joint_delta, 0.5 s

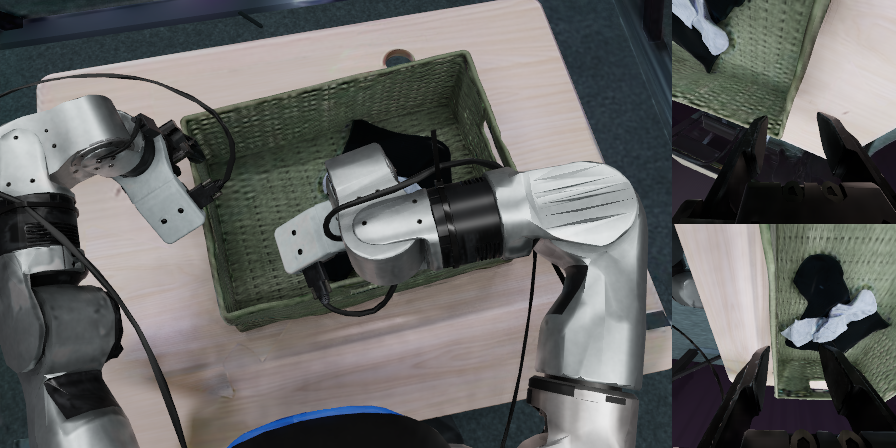R joints -100 -42 81 -21 19 80 75, 256 -82 158, 2 -14 -99, 99 12 0, 44. L joints -88 34 -36 69 44 -73 -70, 391 116 151, 24 -21 -95, -27 92 -27, 46. Camera 83 -2 734, 33 -7 -94, -20 -98 0

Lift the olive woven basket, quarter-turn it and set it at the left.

R458563538481578543429501 L443449442548576452526499
